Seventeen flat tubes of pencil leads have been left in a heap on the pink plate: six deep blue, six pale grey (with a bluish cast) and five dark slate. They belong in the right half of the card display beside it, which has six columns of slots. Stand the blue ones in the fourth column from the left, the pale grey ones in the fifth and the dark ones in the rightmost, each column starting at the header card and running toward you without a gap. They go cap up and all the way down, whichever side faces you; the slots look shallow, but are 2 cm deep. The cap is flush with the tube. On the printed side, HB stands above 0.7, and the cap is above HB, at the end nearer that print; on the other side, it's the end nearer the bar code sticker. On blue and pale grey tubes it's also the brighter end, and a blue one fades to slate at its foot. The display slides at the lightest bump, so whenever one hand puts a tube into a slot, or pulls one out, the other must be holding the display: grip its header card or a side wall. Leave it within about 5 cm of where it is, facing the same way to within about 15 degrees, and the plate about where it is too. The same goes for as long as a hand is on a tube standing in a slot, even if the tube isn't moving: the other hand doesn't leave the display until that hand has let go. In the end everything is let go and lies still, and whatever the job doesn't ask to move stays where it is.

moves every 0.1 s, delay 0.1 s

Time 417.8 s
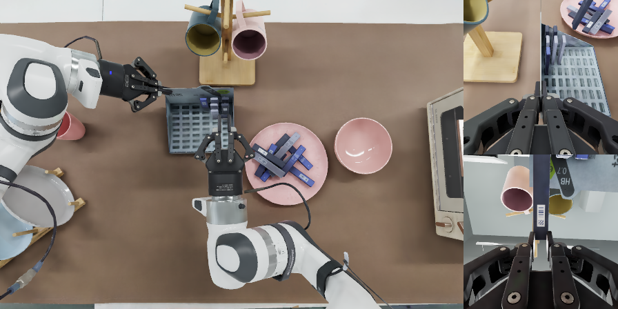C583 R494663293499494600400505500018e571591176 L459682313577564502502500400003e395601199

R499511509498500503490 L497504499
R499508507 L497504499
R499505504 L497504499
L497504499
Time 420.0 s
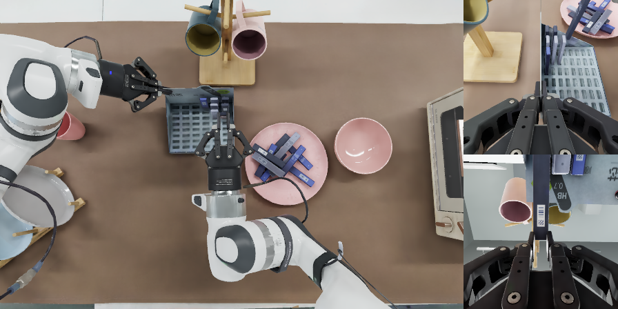C583 R493669296499497600400503499018e569593179 L459682313577564502502500400003e395601199

R500523510502502496490 L497504499
R499518510502502497490 L497504499
R497517510502502496490 L497504499
R496515511502502495490 L497504499
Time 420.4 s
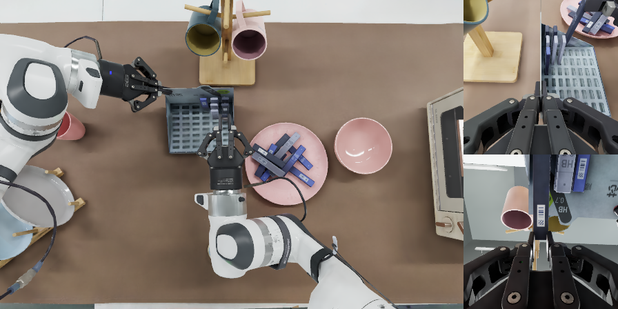C583 R494674296499497600400505499018e568595181 L459682313577564502502500400003e395601199

R495514511502502495490 L497504499
R495514511502502494490 L497504499
R495514510502502494490 L497504499
R495512509502501494490 L497504499
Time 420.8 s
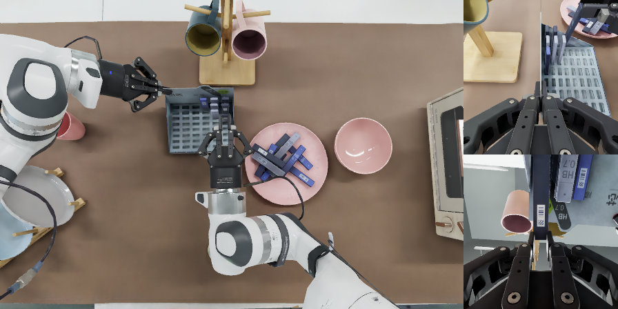C583 R494677297499497600400507500018e567596183 L459682313577564502502500400003e395601199

R495512509502501495490 L497504499
R495511508502501496490 L497504499
R495509508502502496490 L497504499
R495508507502502497490 L497504499
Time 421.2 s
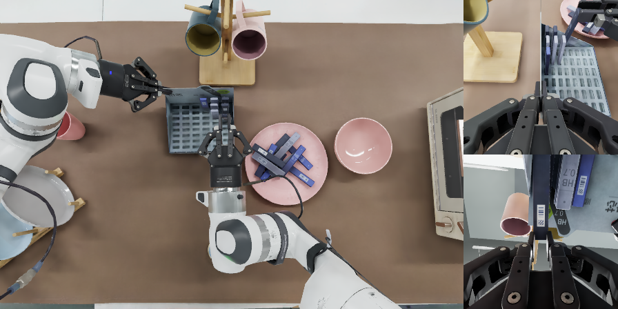C583 R494679297499497600400509499018e566597184 L459682313577564502502500400003e395601199

R495507507502502497490 L497504499
R496506507502502497490 L497504499
R497506507502502497490 L497504499
R497506507502502497490 L497504499
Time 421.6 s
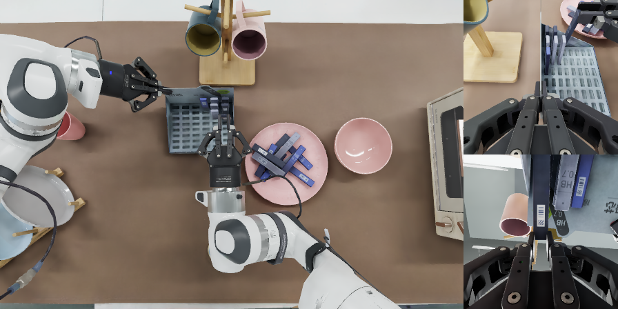C583 R494679298499497600400510500018e566598184 L459682313577564502502500400003e395601199

R497506506502501497490 L497504499
R497506505 L497504499
R498503503 L497504499
L497504499
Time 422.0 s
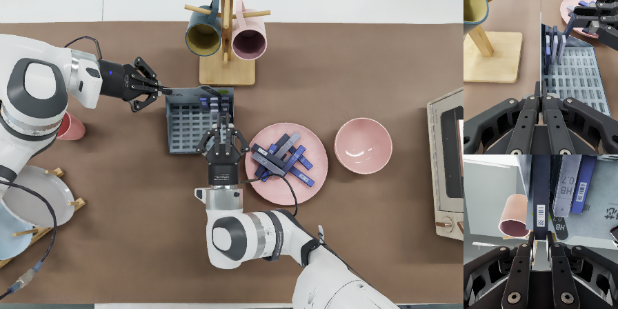C583 R493681299501496600401512501018e564600186 L459682313577564502502500400003e395601199

R500497500 L497504499
R501496499 L497504499
R501497498 L497504499
R502498498 L497504499
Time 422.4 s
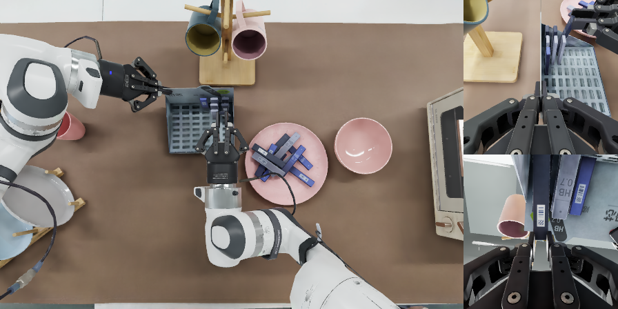C583 R492681300500495600401513501018e563601186 L459682313577564502502500400003e395601199

R502498498 L497504499
R502498498 L497504499
R502498498 L497504499
R502498498 L497504499
R502498498 L497504499
R502498498 L497504499
R502498498 L497504499
R502499498 L497504499
R502500498 L497504499
R502501499 L497504499
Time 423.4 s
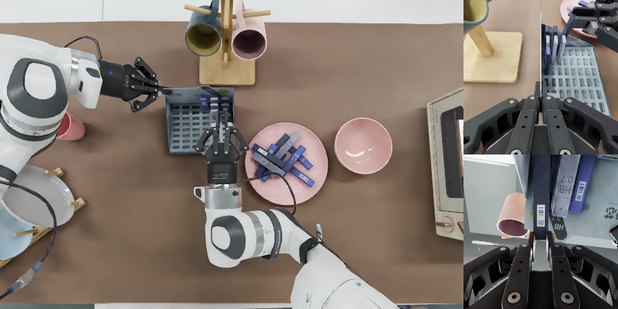C583 R492680300500495600401513501018e564600186 L459682313577564502502500400003e395601199

L497504499
L497504499
L497504499
L497504499
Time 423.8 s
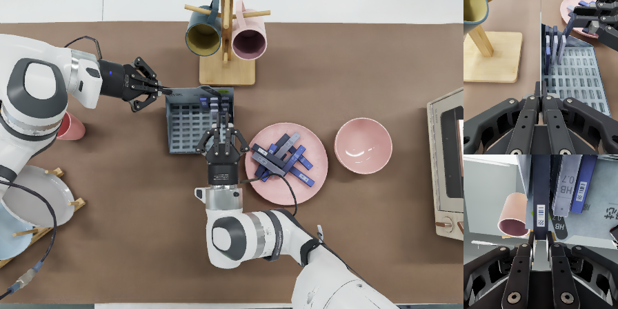C583 R493681299500495600401513501018e564600186 L459682313577564502502500400003e395601199

R500505501 L497504499
R500508500 L497504499
R500511500 L497504499
R500513501 L497504499
R499511502 L497504499
R498509503 L497504499
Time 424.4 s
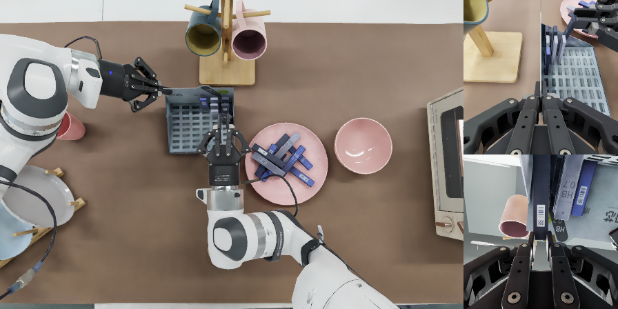C583 R494682299500495600401514501018e564600186 L459682313577564502502500400003e395601199

R497507503 L497504499
R497506502 L497504499
R497506500 L497504499
R497505498 L497504499
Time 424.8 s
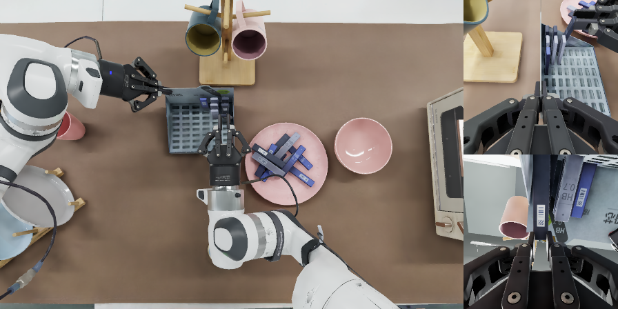C583 R494683298500496600401514500018e564600186 L459682313577564502502500400003e395601199

R497503496 L497504499
R498503494 L497504499
R496503494500500503490 L497504499
R494503494500500505490 L497504499
R493503494500500507490 L497504499
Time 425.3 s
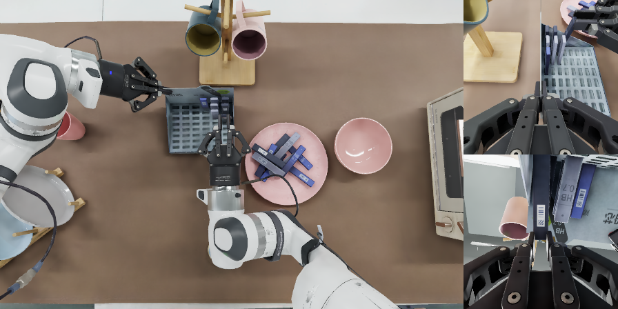C583 R494683298500496600401513500018e564600186 L459682313577564502502500400003e395601199

R492503495500500508490 L497504499
R493504496500500506490 L497504499
R495504497500500505490 L497504499
R498505498500500503490 L497504499
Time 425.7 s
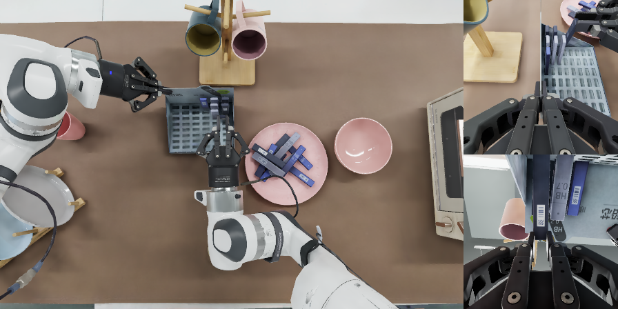C583 R493683298499496600400507499018e564600186 L459682313577564502502500400003e395601199

R501506498 L497504499
R504507498 L497504499
R504506499500500503490 L497504499
R504506500 L497504499
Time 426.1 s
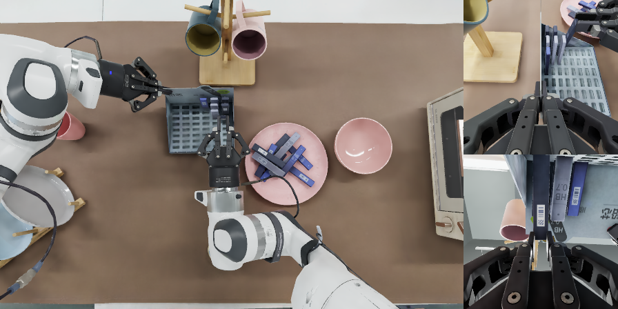C583 R493683298499496600400505499018e564600186 L459682313577564502502500400003e395601199

R504504501 L497504499
R503504501499500502490 L497504499
R503503502 L497504499
R502503502 L497504499
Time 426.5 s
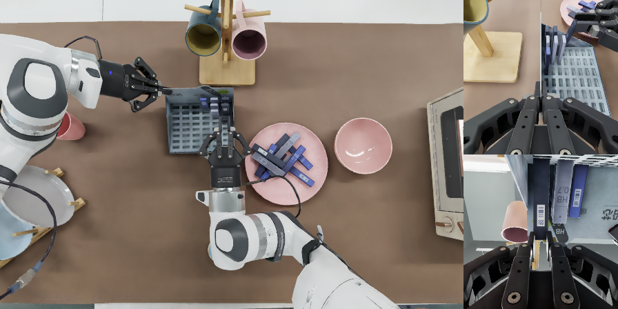C583 R494684298499496600400504499018e564600186 L459682313577564502502500400003e395601199

R502503502 L497504499
R502503502 L497504499
R502503501 L497504499
R502502501 L497504499
R501502501 L497504499
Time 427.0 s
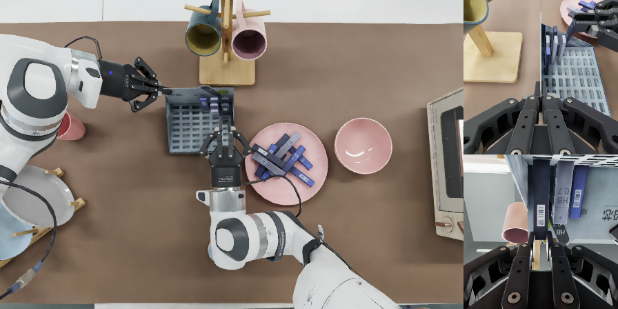C583 R494684298499497600400503499018e564600186 L459682313577564502502500400003e395601199

R501502501 L497504499
L497504499
L497504499
L497504499
L497504499
L497504499
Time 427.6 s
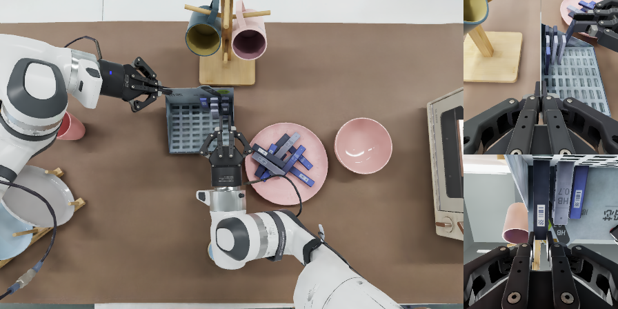C583 R494685298499497600400502499018e564600186 L459682313577564502502500400003e395601199

L497504499
R500501504495500500490 L497504499
R500501509491500500490 L497504499
R500501513487500500490 L497504499
R500500514484501499490 L497504499
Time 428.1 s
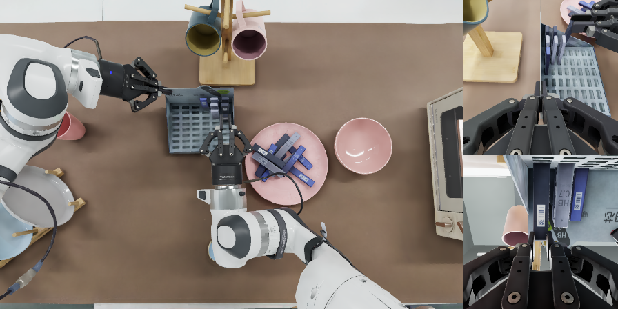C583 R494686299498501600400502498018e565600187 L459682313577564502502500400003e395601199

R499496508488502499514 L497504499
R499491503493503499514 L497504499
R499490499496503499514 L497504499
R498491497498502499509 L497504499
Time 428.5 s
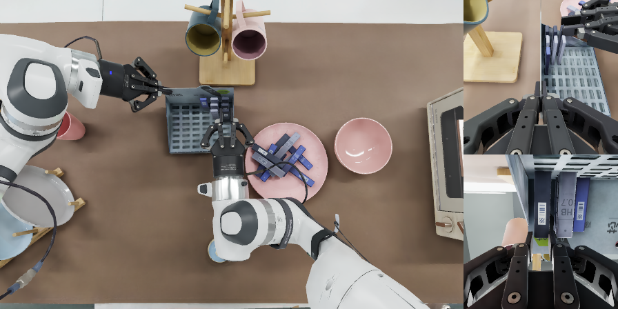C583 R495687303497511599400501497027e568599188 L459682313577564502502500400003e395601199

R497491496 L497504499
R496490496 L497504499
R497492497 L497504499
R498495498 L497504499
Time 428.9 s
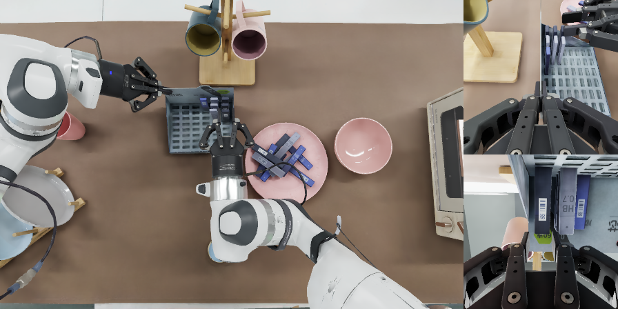C583 R495686303499513599400502498032e568598187 L459682313577564502502500400003e395601199

L497504499
L497504499
R500503499 L497504499
R501493488498501500500 L497504499
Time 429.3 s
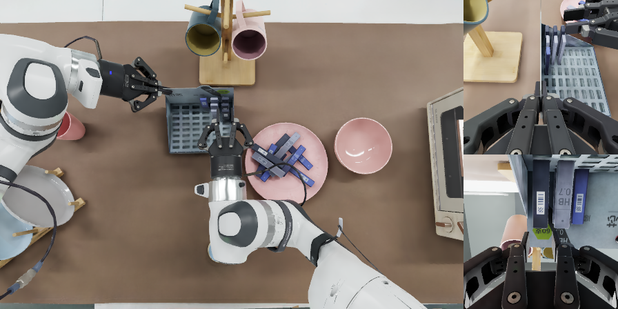C583 R494684302499513599400502498032e569597186 L459682313577564502502500400003e395601199

R502483476496501501500 L497504499
R505475471488501504500 L497504499
R509470469482501506500 L497504499
R519472474479501508500 L497504499
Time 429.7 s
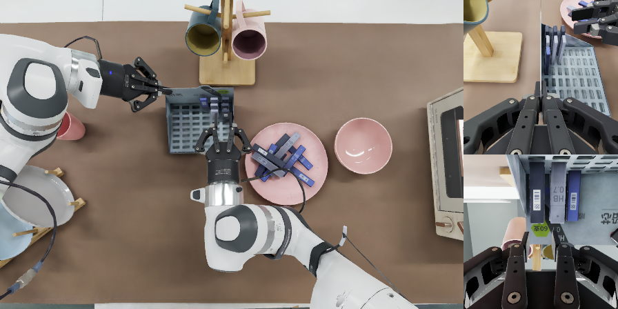C583 R493682298500522598400499500032e570595182 L459682313577564502502500400003e395601199

R529478481478502510500 L497504499
R537489486477503510500 L497504499
R540498490477503510500 L497504499
R540504491477504510500 L497504499
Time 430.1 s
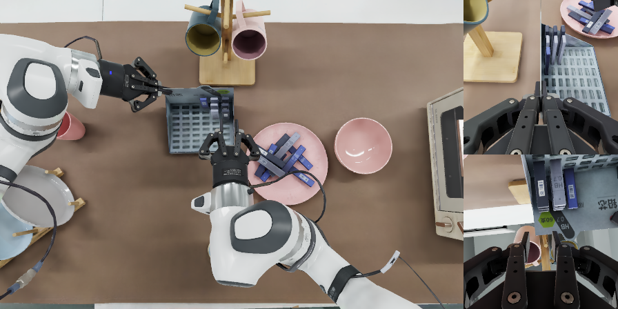C583 R498675292498545589401489504032e578587174 L459682313577564502502500400003e395601199

R540506491477505510500 L497504499
R540509491476506509500 L497504499
R540510491476506508500 L497504499
R540512490477506508500 L497504499
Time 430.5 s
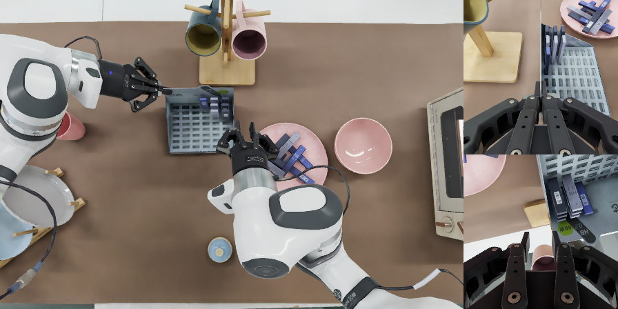C583 R507676291495567574403479513032e584584171 L459682313577564502502500400003e395601199

R540514489477507507500 L497504499
R541516488477507507500 L497504499
R539517486476508506500 L497504499
R538519485476508505500 L497504499
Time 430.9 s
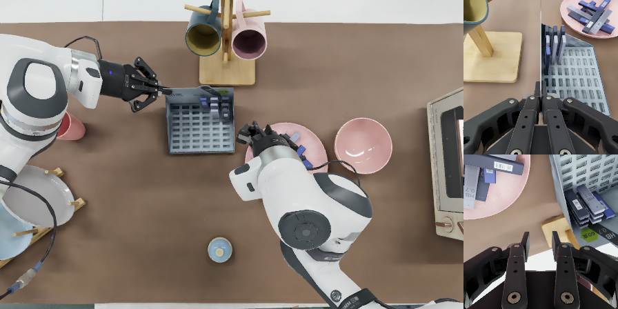C583 R516678290492583555407474525032e587583169 L459682313577564502502500400003e395601199

R538520484475508504500 L497504499
R537521484474509503500 L497504499
R536520486473509503500 L497504499
R534519489473509502500 L497504499
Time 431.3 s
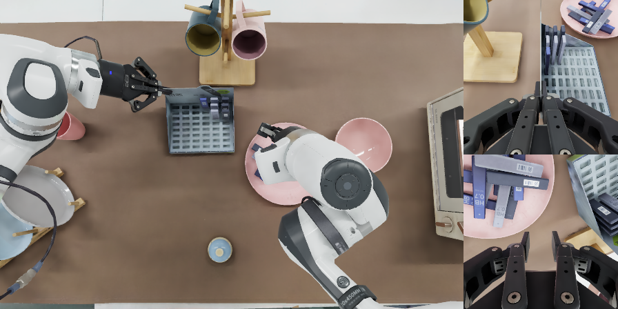C583 R527683286489594534411476539032e589582169 L459682313577564502502500400003e395601199

R531520491473509503500 L497504499
R529523494472509503500 L497504499
R528527496471509503500 L497504499
R528531499471509502500 L497504499
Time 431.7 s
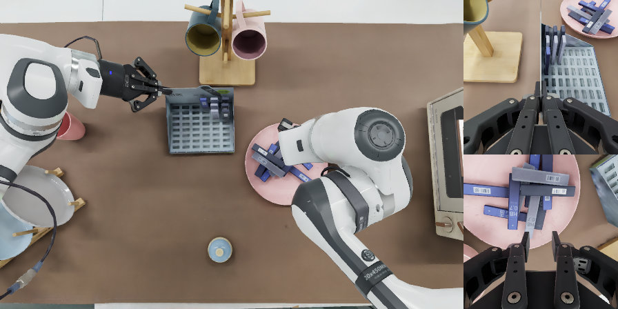C583 R537686282489599510417485553032e591583172 L459682313577564502502500400003e395601199

R528533500471509502500 L497504499
R523537501475507502500 L497504499
R517537502480506501500 L497504499
R511531502486504501500 L497504499
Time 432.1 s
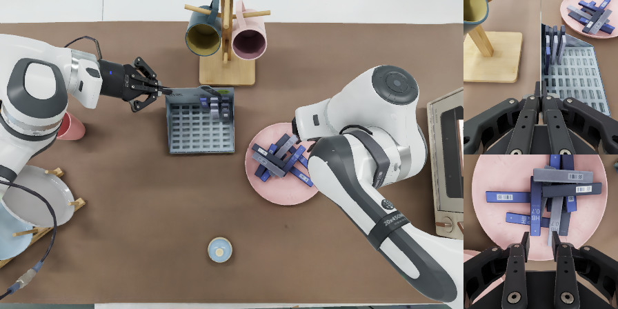C583 R545694281487598487421497562032e593588182 L459682313577564502502500400003e395601199

R506527501491502500500 L497504499
R504523499494502500500 L497504499
R504520498495501500500 L497504499
R504516499496501499500 L497504499
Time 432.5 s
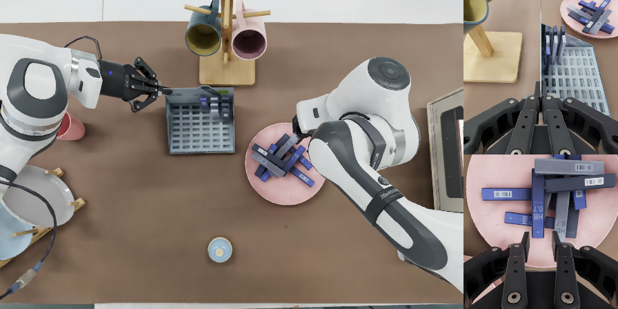C583 R546701281485597480422501563032e593592188 L459682313577564502502500400003e395601199

R504516500496501499500 L497504499
R504517500497501499500 L497504499
R504519501497501499500 L497504499
R504518501 L497504499
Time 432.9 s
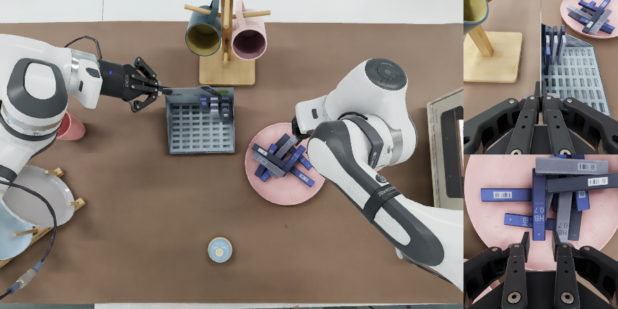C583 R546703281485597479422502563032e593592189 L459682313577564502502500400003e395601199

R504519501 L497504499
R504519501 L497504499
R505517501 L497504499
R505514500 L497504499
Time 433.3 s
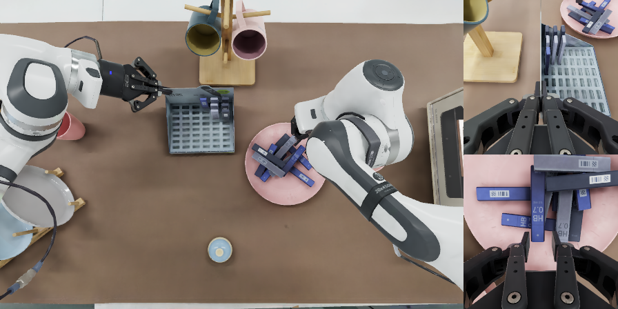C583 R546705281485597479423502563032e593593190 L459682313577564502502500400003e395601199

R505512500 L497504499
R505511500 L497504499
R505511500 L497504499
R505511500 L497504499
R505510500 L497504499
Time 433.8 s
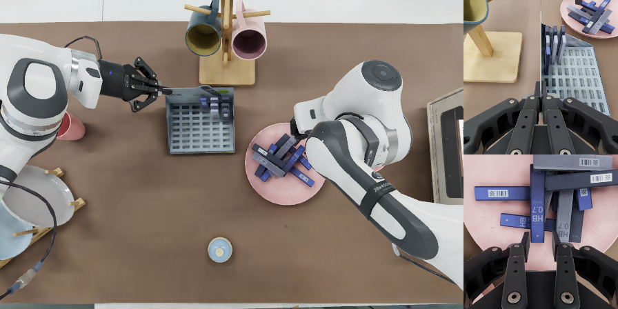C583 R546706281485596479423502563032e593594191 L459682313577564502502500400003e395601199

R505507501 L497504499
R505504502 L497504499
R504500503 L497504499
R503499503 L497504499
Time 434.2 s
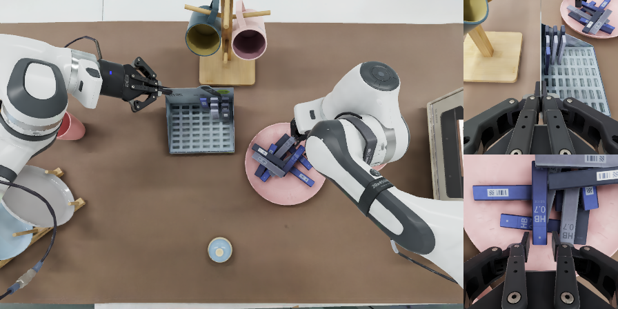C583 R546708281485596477423503564032e594595192 L459682313577564502502500400003e395601199

R501499501 L497504499
L497504499
L497504499
L497504499
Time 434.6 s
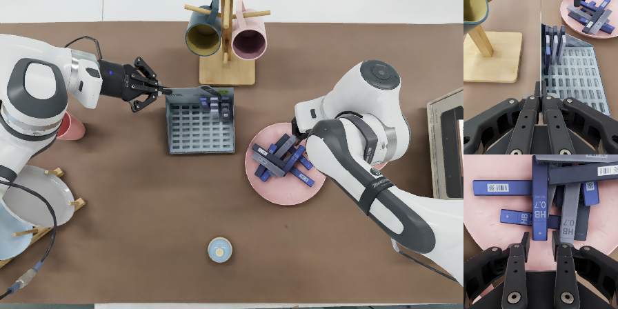C583 R547708282486596478423503563032e594595192 L459682313577564502502500400003e395601199

R499499498 L497504499
R499499498 L497504499
L497504499
L497504499
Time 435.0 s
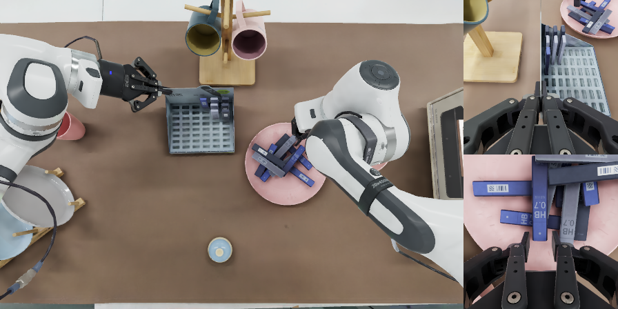C583 R547708281486596478423504564032e594595192 L459682313577564502502500400003e395601199

L497504499
L497504499
L497504499
R501500500500500500469 L497504499
R501500500500500500469 L497504499
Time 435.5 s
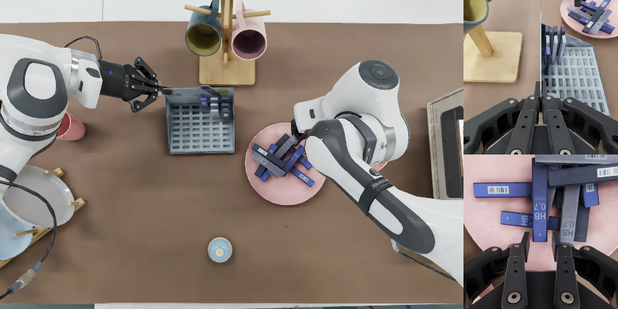C583 R547708281486596477423504564032e594595192 L459682313577564502502500400003e395601199

R501500500500500500469 L497504499
R500500500500500501483 L497504499
R500500500500500501483 L497504499
R500500500500500501483 L497504499
L497504499
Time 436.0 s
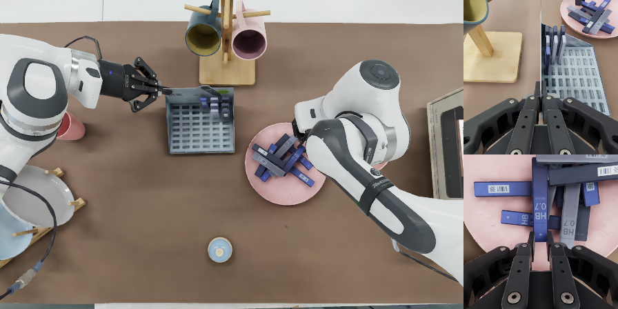C583 R547708281486596477423504564018e594595192 L459682313577564502502500400003e395601199

L497504499
L497504499
L497504499
R500495501 L497504499
R502490503 L497504499
R505479507 L497504499
R507469509 L497504499
R499460505505496500490 L497504499
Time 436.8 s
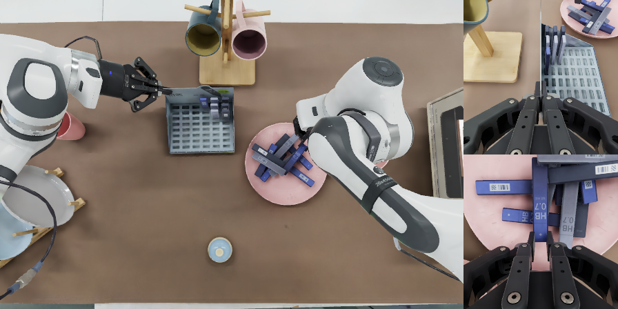C583 R548706282486596477423504564018e594594192 L459682313577564502502500400003e395601199

R491455499511493499490 L497504499
R482460491517489498490 L497504499
R478465485521486496490 L497504499
R478474480524485494490 L497504499
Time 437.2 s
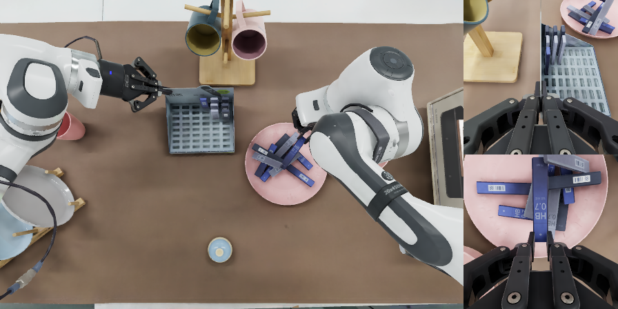C583 R543695286485598485420497560018e594592188 L459682313577564502502500400003e395601199

R479481477525484493490 L497504499
R481484476525484492490 L497504499
R483485477524484491490 L497504499
R484485478524484491490 L497504499
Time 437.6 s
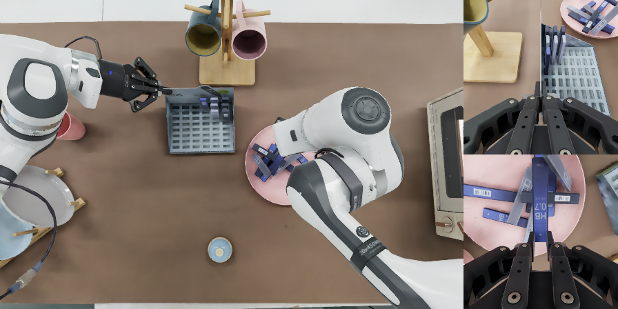C583 R533690282491599506412489546018e591586177 L459682313577564502502500400003e395601199

R483484479524486491490 L497504499
R482484480524487490490 L497504499
R481484480523488490490 L497504499
R480483480523488490490 L497504499
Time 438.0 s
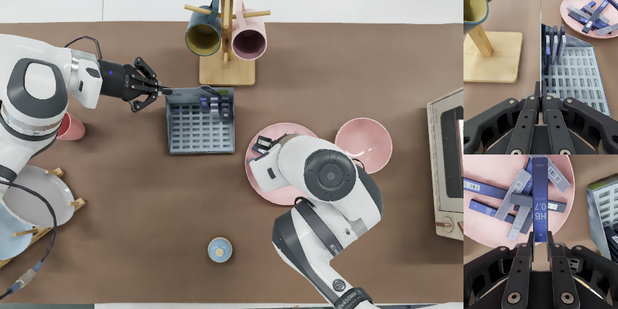C583 R526687279498596527405490528018e588582168 L459682313577564502502500400003e395601199

R480483480523488490490 L497504499
R480483480522488489490 L497504499
R479483480522488489490 L497504499
R479482480521489489490 L497504499
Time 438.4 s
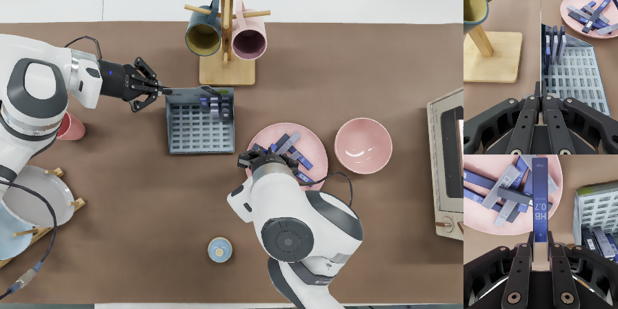C583 R517684276504588548401497513018e587581164 L459682313577564502502500400003e395601199

R478482481521489488490 L497504499
R479482481521489487490 L497504499
R479482481521490486490 L497504499
R479482481520491485490 L497504499
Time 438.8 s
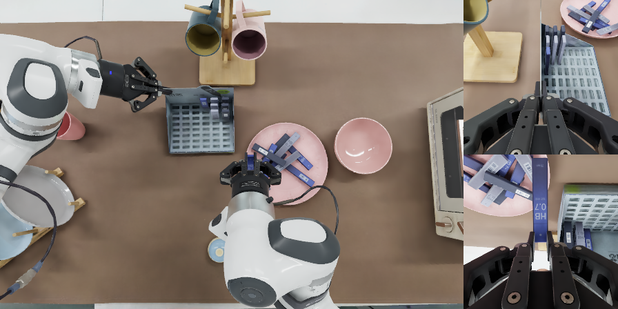C583 R508680272507575566400509501018e585581162 L459682313577564502502500400003e395601199

R478483482520492485490 L497504499
R476484483520492484490 L497504499
R473486485520492484490 L497504499
R471489487519493483490 L497504499
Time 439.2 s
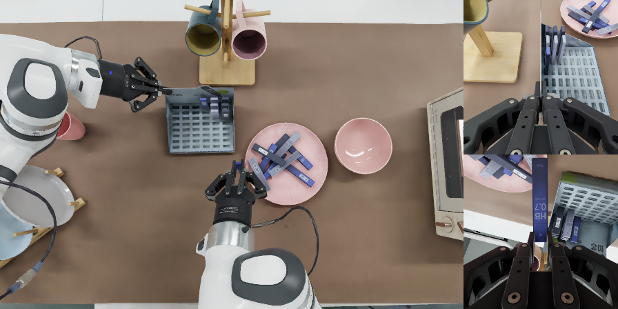C583 R502675268512557581403526496018e582581160 L459682313577564502502500400003e395601199

R469492489518493483490 L497504499
R469494491516494484490 L497504499
R471496492514495486490 L497504499
R475498494512496488490 L497504499
